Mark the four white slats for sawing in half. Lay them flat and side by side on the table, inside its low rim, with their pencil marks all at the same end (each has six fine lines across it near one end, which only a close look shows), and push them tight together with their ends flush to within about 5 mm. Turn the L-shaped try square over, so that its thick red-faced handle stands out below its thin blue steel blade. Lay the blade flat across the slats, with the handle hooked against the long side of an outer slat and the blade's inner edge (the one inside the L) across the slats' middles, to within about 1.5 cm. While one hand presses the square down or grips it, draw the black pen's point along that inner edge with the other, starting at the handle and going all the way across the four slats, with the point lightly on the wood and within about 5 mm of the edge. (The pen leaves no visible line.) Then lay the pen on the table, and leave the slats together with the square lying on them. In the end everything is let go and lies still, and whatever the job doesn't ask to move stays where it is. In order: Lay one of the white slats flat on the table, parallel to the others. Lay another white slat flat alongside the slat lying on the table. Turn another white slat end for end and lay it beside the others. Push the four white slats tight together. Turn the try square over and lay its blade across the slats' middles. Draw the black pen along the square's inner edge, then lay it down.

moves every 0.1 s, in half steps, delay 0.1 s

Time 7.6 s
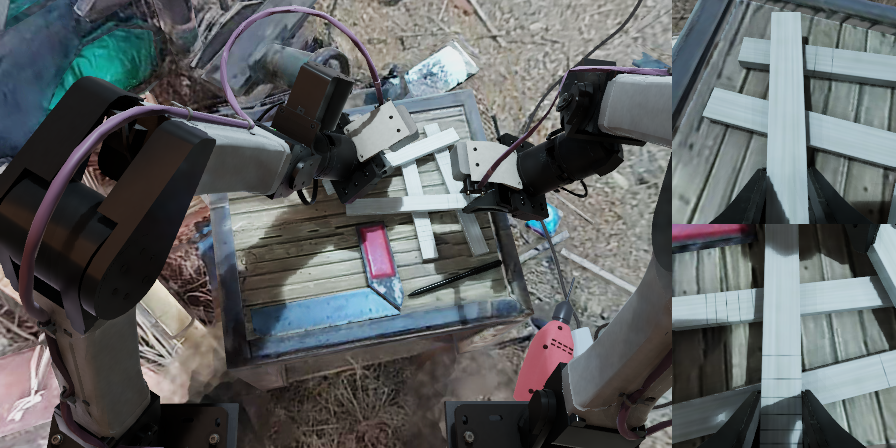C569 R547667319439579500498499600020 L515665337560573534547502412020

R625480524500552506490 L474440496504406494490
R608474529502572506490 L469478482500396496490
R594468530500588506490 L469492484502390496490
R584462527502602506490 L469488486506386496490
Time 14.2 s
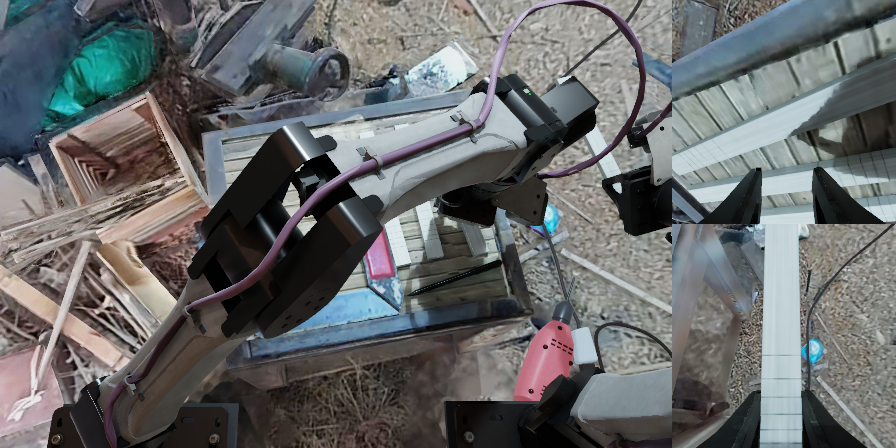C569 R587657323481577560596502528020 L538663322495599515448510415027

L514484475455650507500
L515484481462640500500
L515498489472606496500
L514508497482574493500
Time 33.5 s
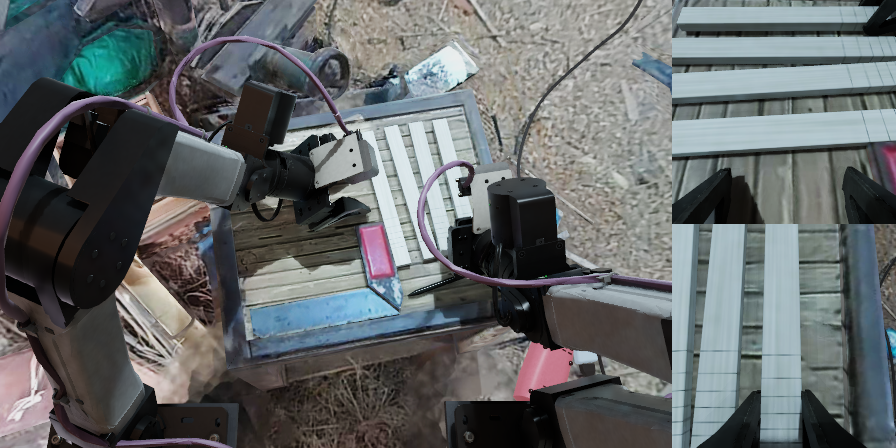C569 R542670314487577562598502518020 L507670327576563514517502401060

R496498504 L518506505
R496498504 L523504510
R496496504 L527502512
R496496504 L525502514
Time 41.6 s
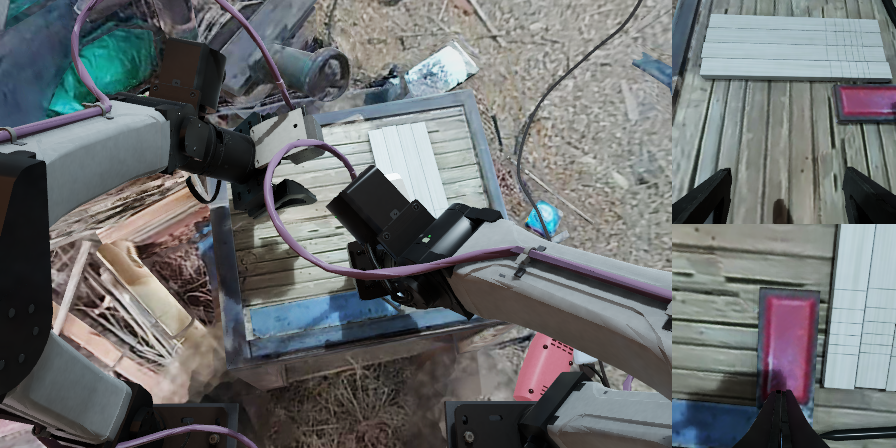C569 R511662297487595530597505526000 L489655324570570511518496402060

R513500489504508494500 L509450517515504489500
R514500493504506496500 L507454514513504491500
R516500495504506496500 L505470510508502493500
R514500495504504496500 L502488504
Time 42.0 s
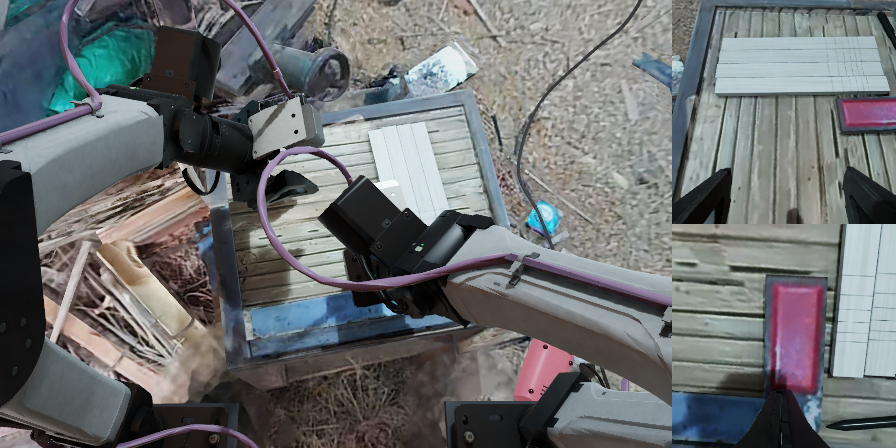C569 R511662296487595530597505524000 L490649326574566514517502401060

R514500493502504496500
R512502493 L500504498
R510502495 L500504498
R506502496 L500504498
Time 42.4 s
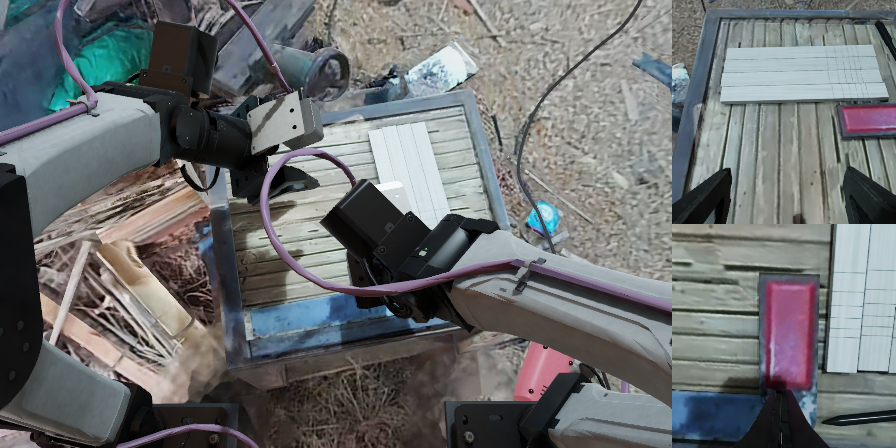C569 R512662296489594531597504522000 L490648326574566514517502401060

L500504498
L500504498
L500504498
L500504498
L500504498
L498504498
L498504498
L500504500
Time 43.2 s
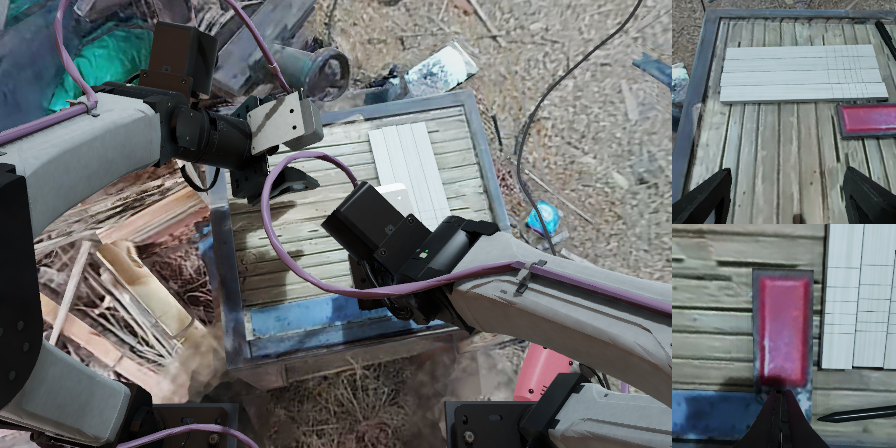C569 R512662296490594531598503522000 L490648326574566513517501401060

hold
hold
hold
hold
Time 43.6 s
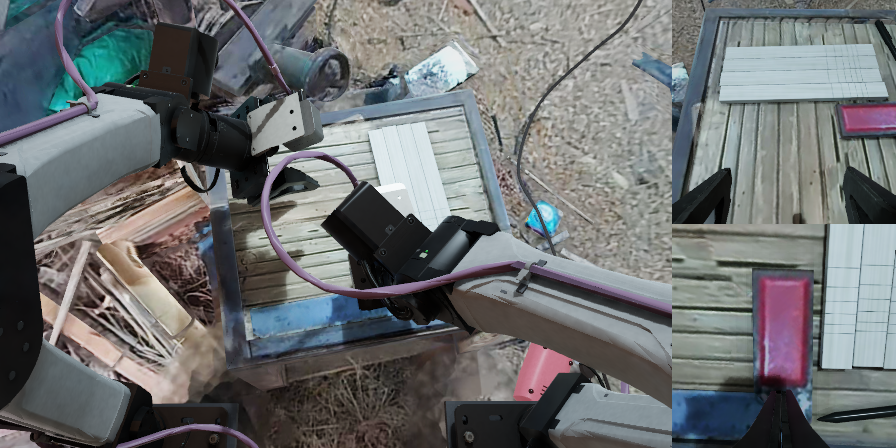C569 R512662296490594531598503522007 L490648326574566514517502401060

R500504496496498498540
R501506492492496497540
R501510488484496497539
R499514488476496496514
R496514496474496496507
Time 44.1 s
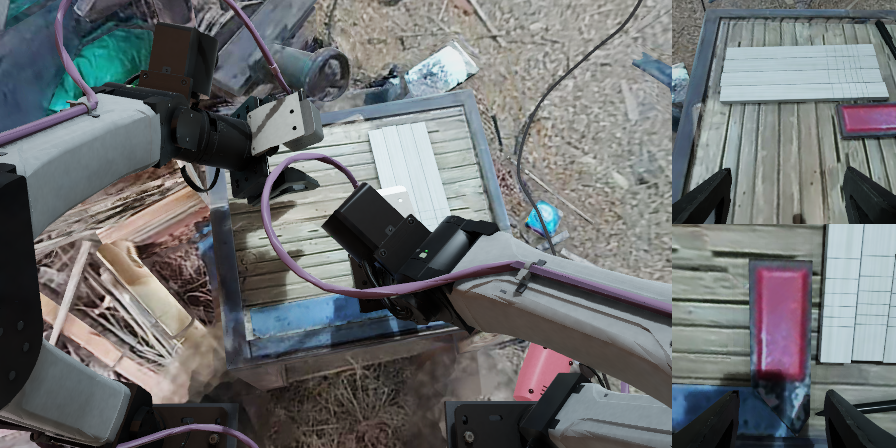C569 R513663294491596527597502523053 L490648326574566514517502401060

R492512505476498496500
R487512511484498499500
R485514513490498501500
R489520509494498504500
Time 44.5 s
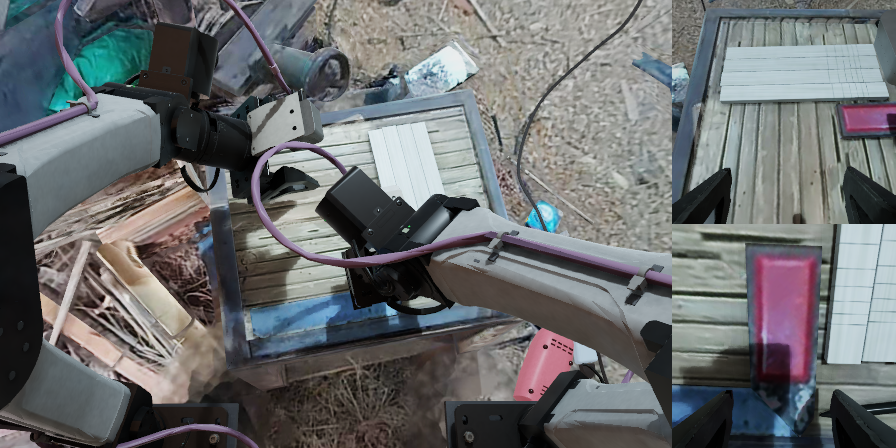C569 R512666294494598518597502523053 L490648326574566514517502401060

R489524509496498504500
R492526507
R498530502494498502500
R502526498494500500500
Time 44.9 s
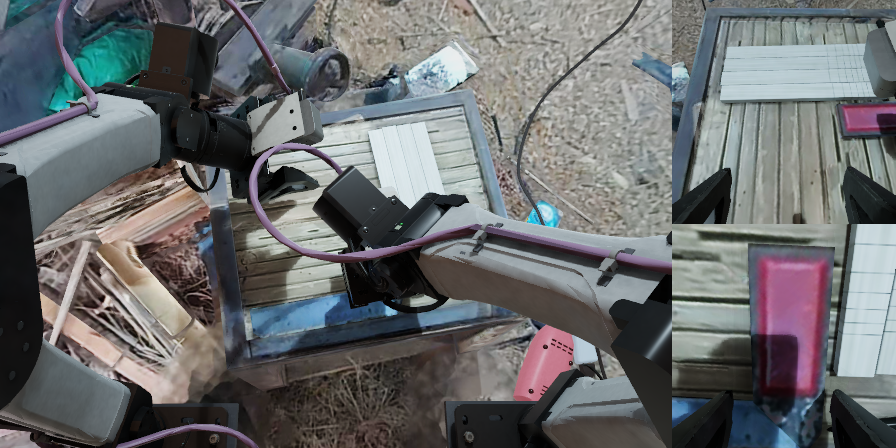C569 R512668295493598518597503523053 L490649326574566514517502401060

R504520498494500500500
R502514500
R502512500
R502512500
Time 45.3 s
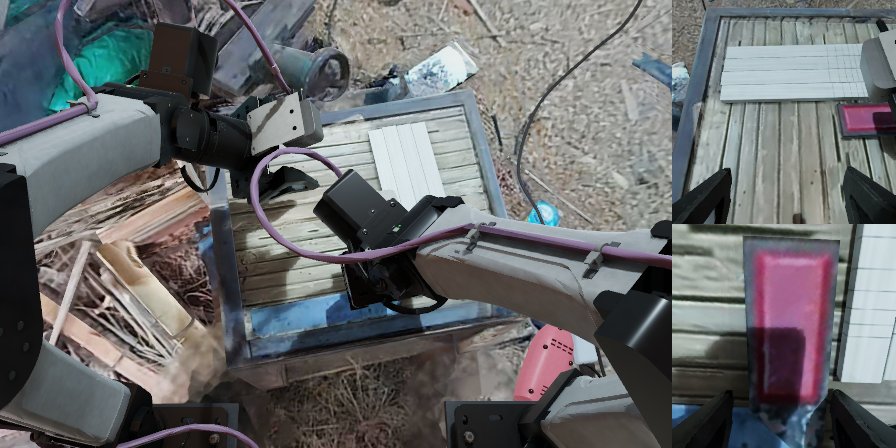C569 R512669295493598517597503523053 L490649326574566514517502401060

R502512498
R502510498
R502506498
R502504498
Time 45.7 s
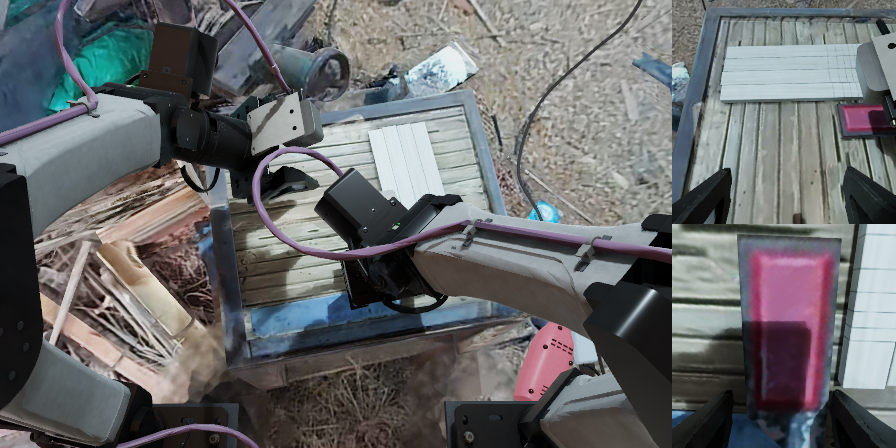C569 R512671295493598516597503522053 L490649326574566514517502401060

hold
hold
R502502498498498498460 L502498496492496497530
R502500498498498498460 L504494494482492495530
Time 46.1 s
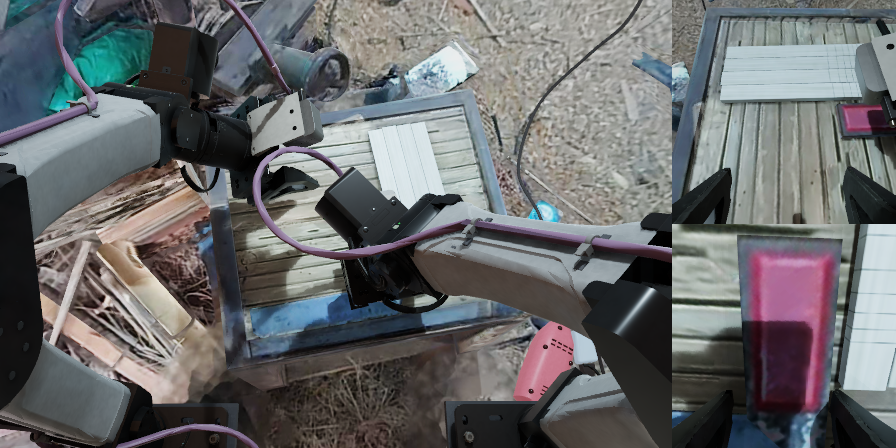C569 R512671295493598516597503523041 L490649326574566514517501402074

R500500498498498500460 L510482495469484488516
R500498500500500500460 L516468495459478483500
R502498500498500500460 L524450500451476477500
R502498498 L528440502448474475500
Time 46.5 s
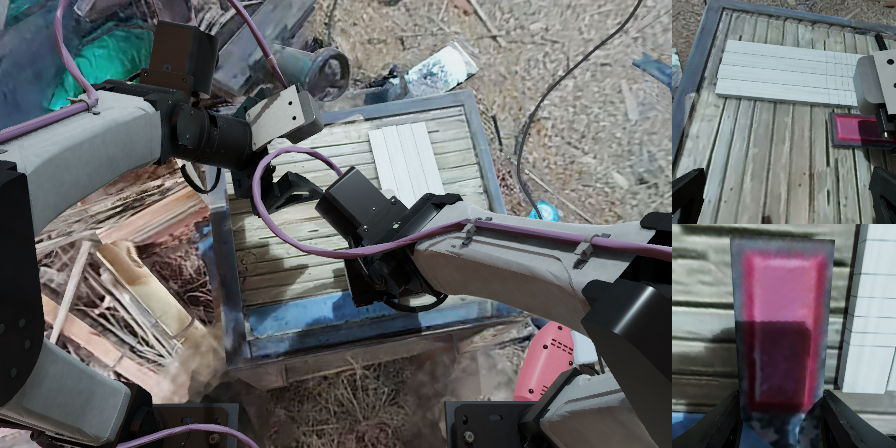C569 R512671295493598516597503523041 L491646327576564512529483406089

R504492496498500498490 L530436502444474472500
R504488494496500496490 L528438496440474472500
R507476490496500496490 L529438492438476474500
R509464489494500494490 L529438492436476474500
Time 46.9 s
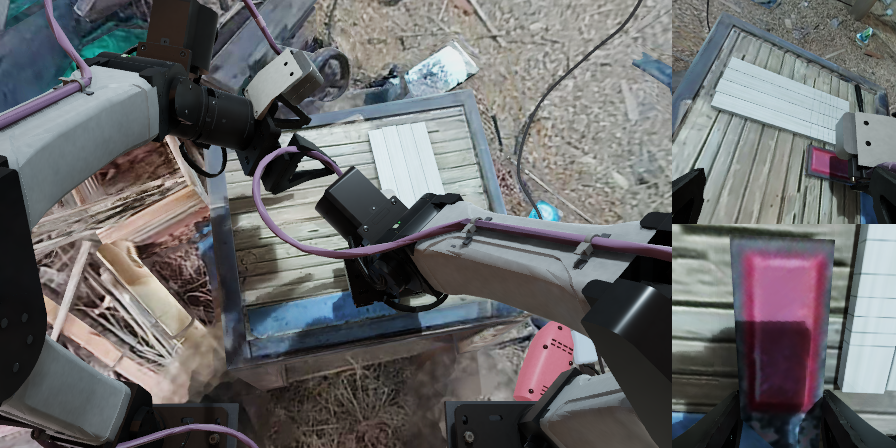C569 R512670295494599516597503523041 L494639328581558508537460416089

R507430512512496505490 L529436492435478476500
R502400538529490516490 L527436492435478476500
R516370569556488534490 L527434490435480476500
R532356594575490547490 L525432488433480476500
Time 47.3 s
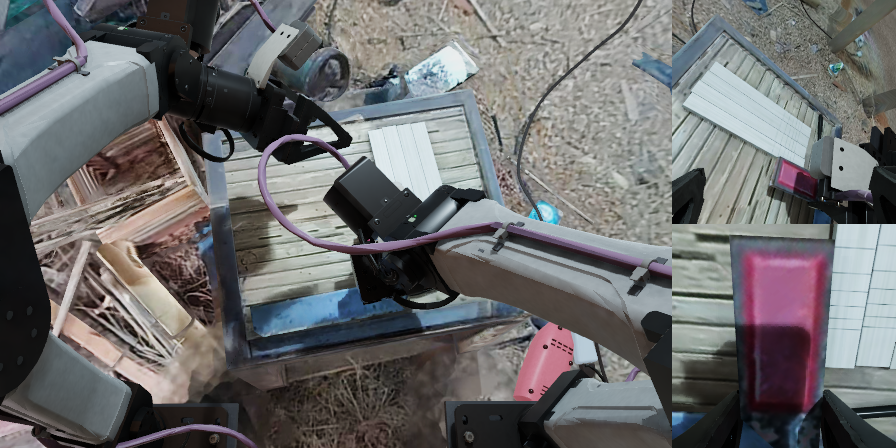C569 R514660298487596524597507525041 L498631328585552504542435436089

R553350604591492556490 L525432488433482478500
R553340612600490561490 L525430490433484478500
R554320620612488561490 L523430489433486480500
R554296624622488562490 L521430487433486480500
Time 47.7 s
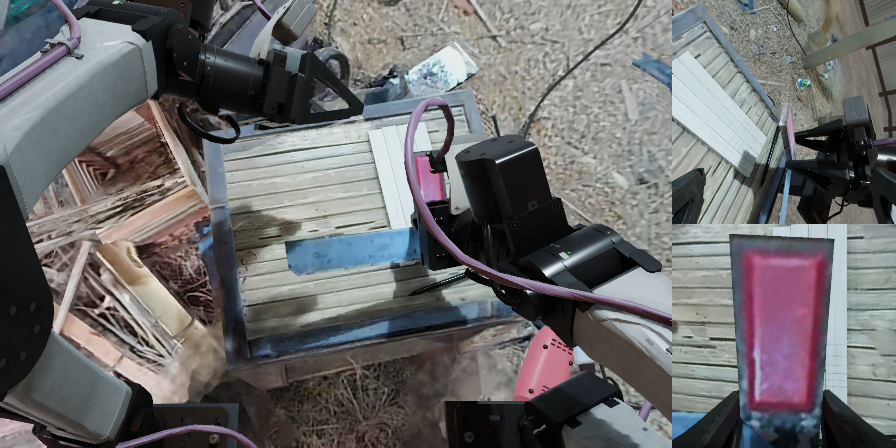C569 R530643311468573561595522524041 L501622329590544499541417463089

R561272616633488557490 L519430485431486482500
R565252606643488551490 L519430483431488482500
R564284590628490540490 L519428483431490484500
R569320581610494537490 L519428483431490484500
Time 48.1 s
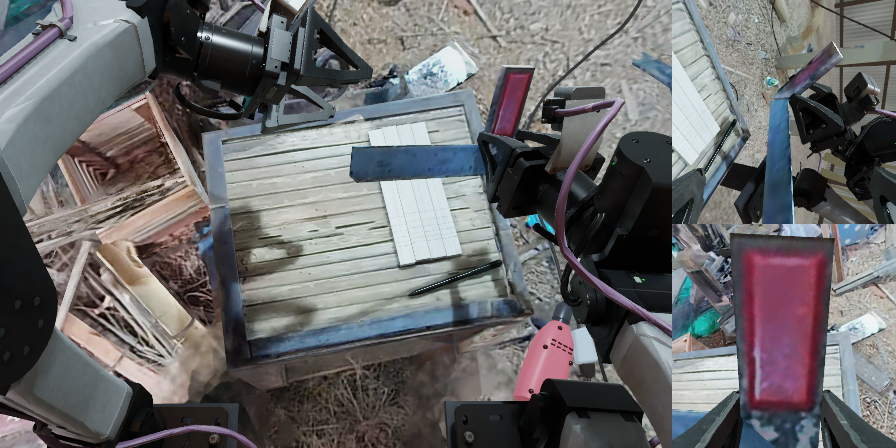C569 R545626328461529587590532529041 L503613328593537495536407493089

R562368562582498531490 L517430485435492484500
R557402548563500524490 L517432485441494484500
R532408526551498513490 L527444486457502487500
R503404508546494505490 L537458482469510490500
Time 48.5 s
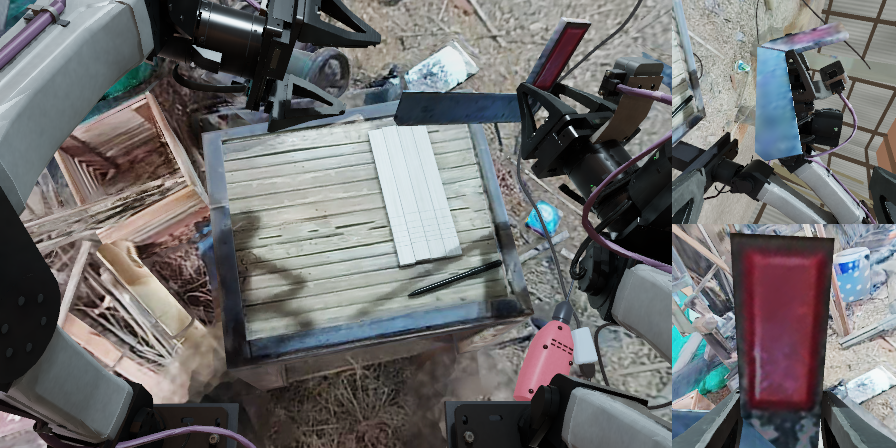C569 R555624337463509592586540531041 L505605327595530491531407520089

R488404497540492499490 L549478479480516493500
R488422497532494498490 L558492474486520495500
R492438497524496498490 L556498474492520495500
R494444498522498499490 L556496476494520494500
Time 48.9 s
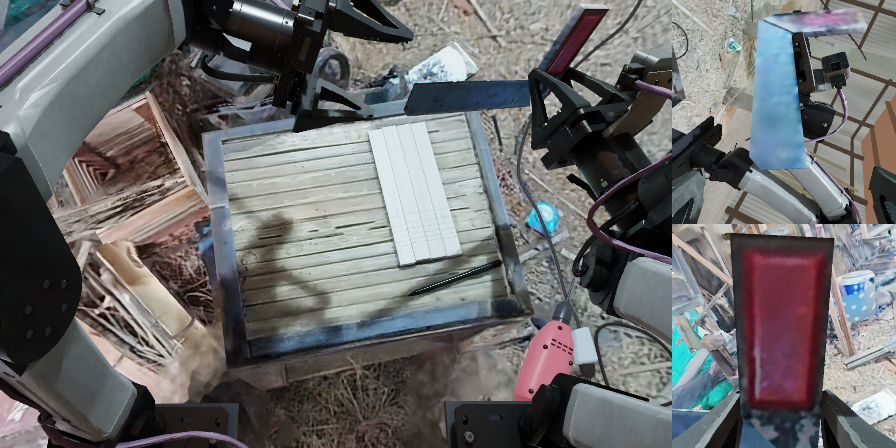C569 R555617337461500592585537537041 L515606324594528479533409524089

R494450498520498499490 L537490482496514494500
R496456500516498497490 L525486490498510494500
R496470500512498499490 L512482495500506494500
R498482502506500498490 L506480496500504494500
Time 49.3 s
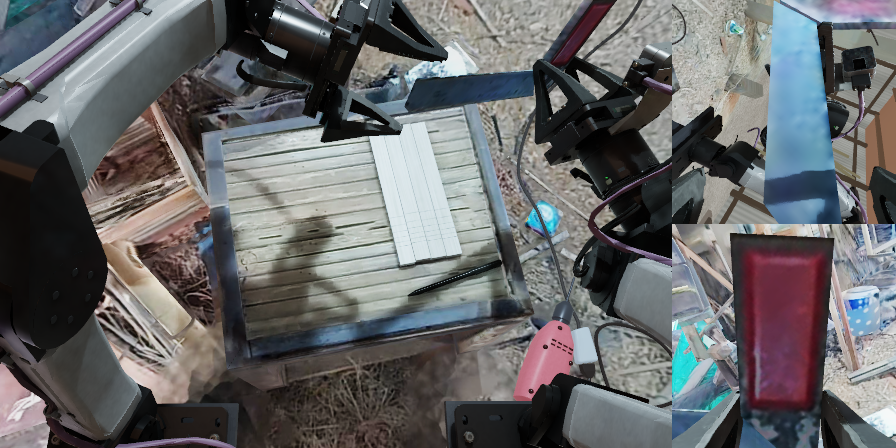C569 R554613336460494591585534540041 L519607322593528474534409523089

R500490504 L502482496498504494500
R500496504 L502482498498504494500
R502500504 L502482498498504494500
R502504502 L502484496500504494500
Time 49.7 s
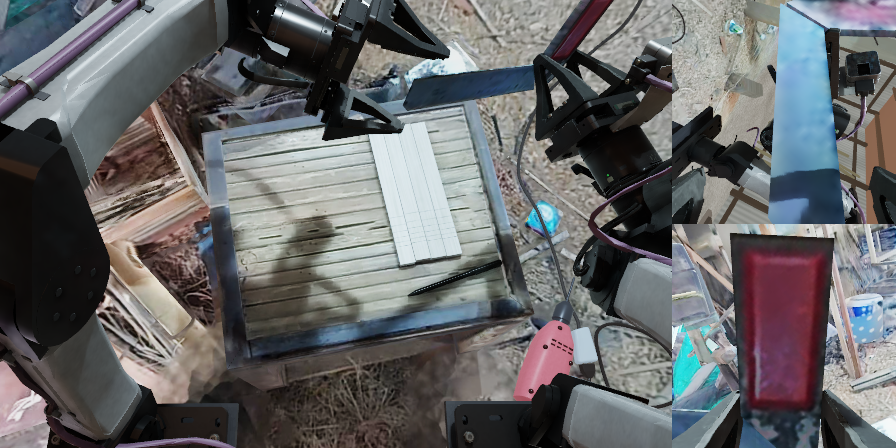C569 R554611336459492591585533541041 L520607322593528474534409524089

R502506502 L500486496500502494500
R502506502 L500490496
R502506502 L500492498
R502504502 L500494498
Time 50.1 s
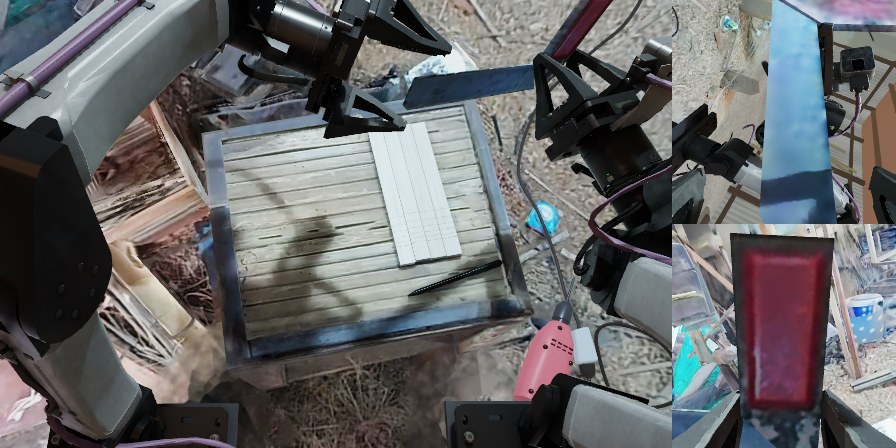C569 R554611336459492591585534541041 L520605322593525473532408524089

hold
hold
hold
hold
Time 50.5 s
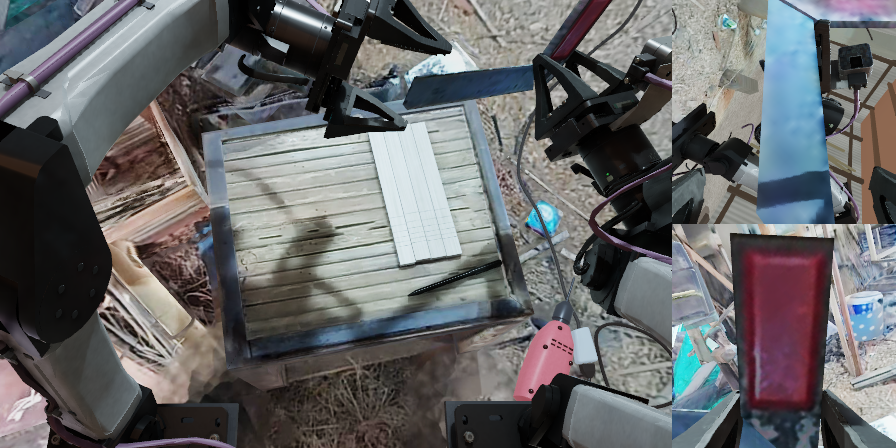C569 R554612336459493591585534541041 L520605322593525473532408524089

hold
hold
hold
hold
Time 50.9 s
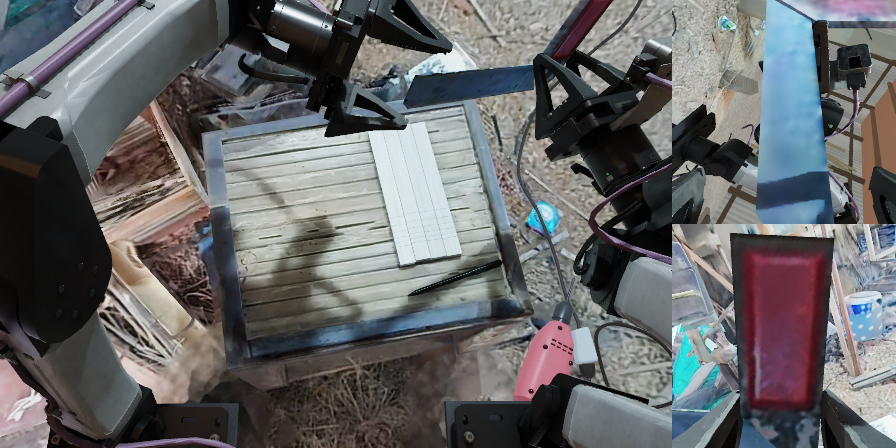C569 R554612337460493591585534540041 L520605322593525473531408523089

L498498496
L498496494
L499492492
L499490490504502502500
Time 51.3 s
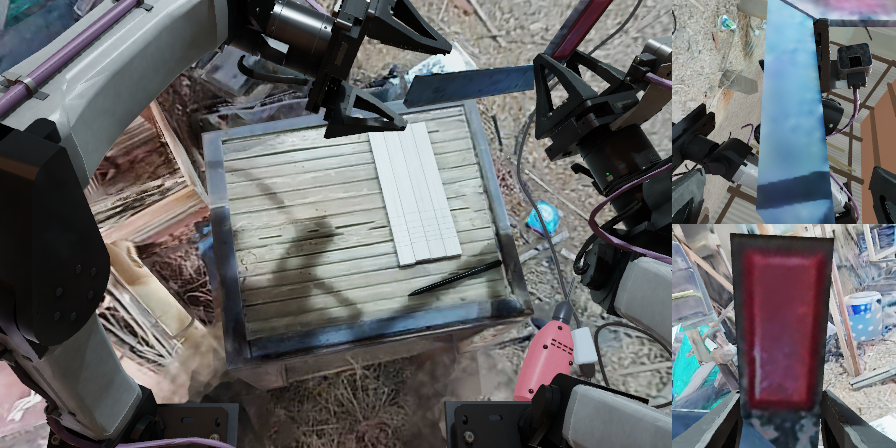C569 R554612337460493591585534540041 L520605322593525473531408524089

L499492492
L501494492
L500494494
L502494496
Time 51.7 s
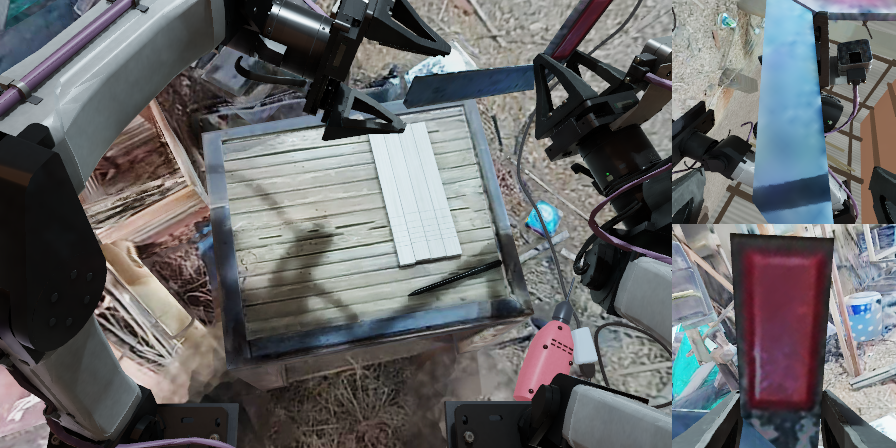C569 R554612337460493591585534540041 L519604321593525473532408524089

L500494498
L500496498
L500496498
L502496500
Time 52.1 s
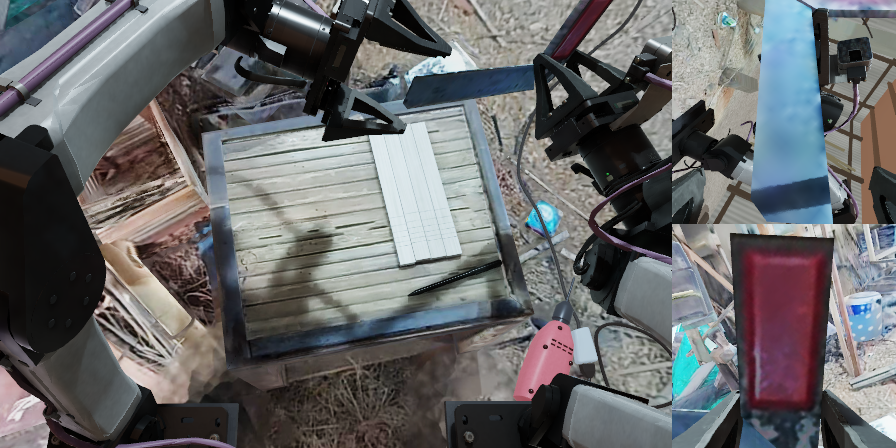C569 R554612337460493591585534540041 L519604320593525472532408524089

L502494502
L500496502
hold
hold
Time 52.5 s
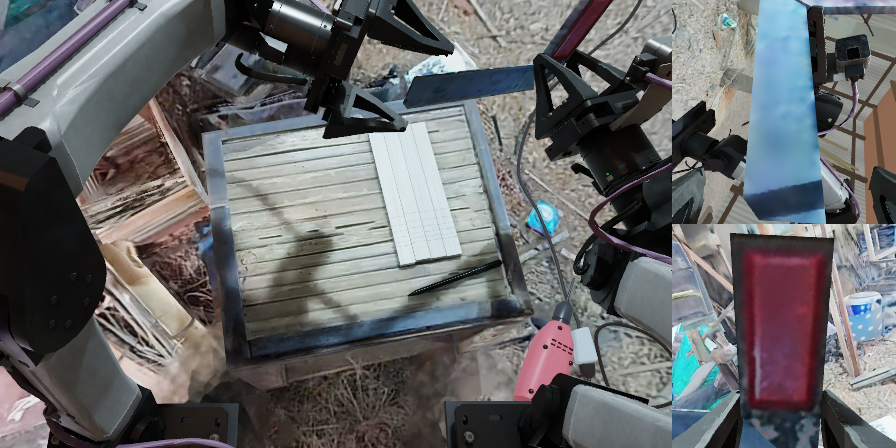C569 R554612337460493591585534540041 L520603320593526472532408522089

hold
L500502502500498500460
L500502500500500498460
L500500500500500498460
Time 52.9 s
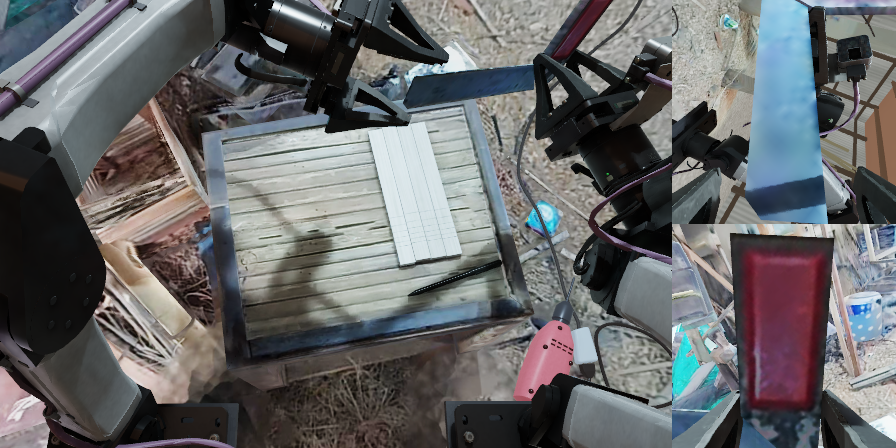C569 R554612337460493591585534540041 L519603320593526473532408521051

L500504500498500500460
L500502500498500498460
R498504498 L500502500496500498461
R498504498 L500502500496500498461
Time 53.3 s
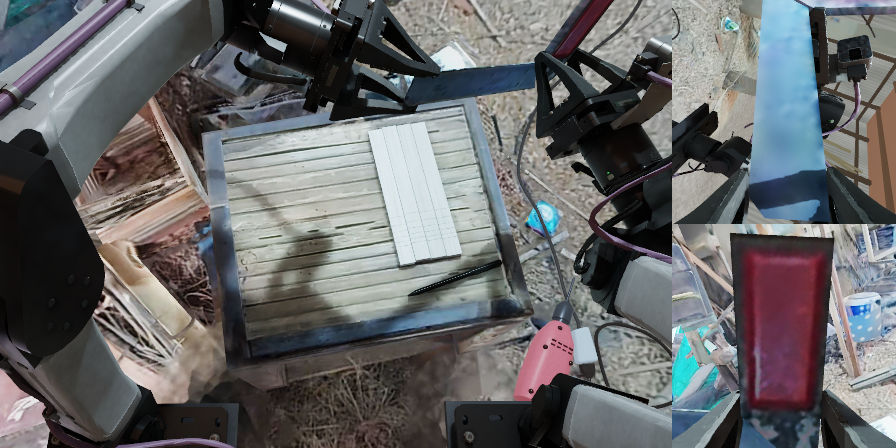C569 R554611337460493591585534540041 L519603320593527473533408521040

R498502498 L502502500496500498461
R498502498
R498502498
hold
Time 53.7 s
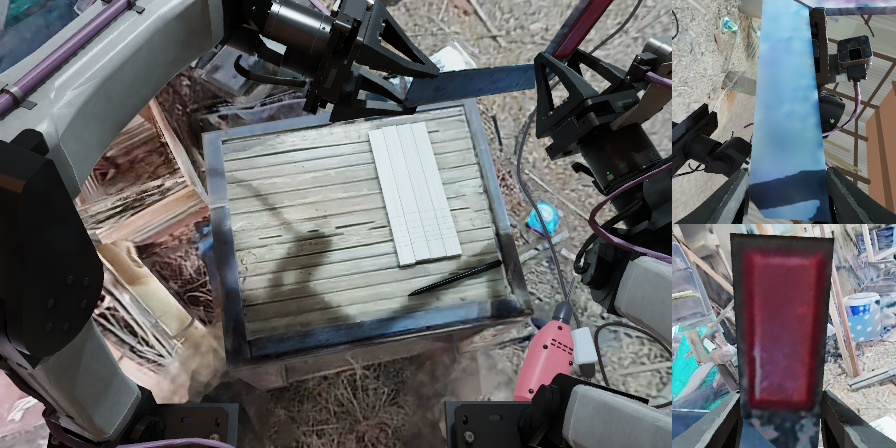C569 R554611337460493591585534540041 L519604320593526473532408521040

hold
hold
hold
L500498500498500500514
L500498500498500500513
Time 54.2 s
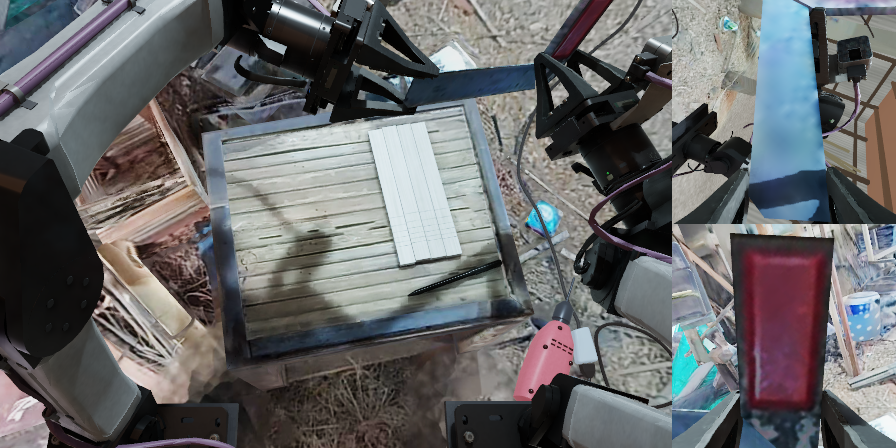C569 R554611337460493591585534540041 L519603320593526473532408522046

L502498502500500500512
L504500504
L508506505
L510508507
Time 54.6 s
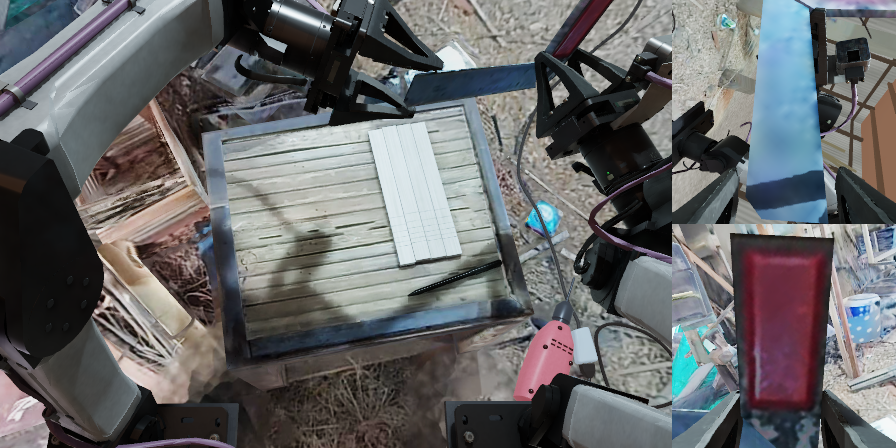C569 R554611337460492591585533540041 L520603320593525473532408523052

L510510505
R500504498 L508514505
R500504498 L504514504
R500504498 L502514504
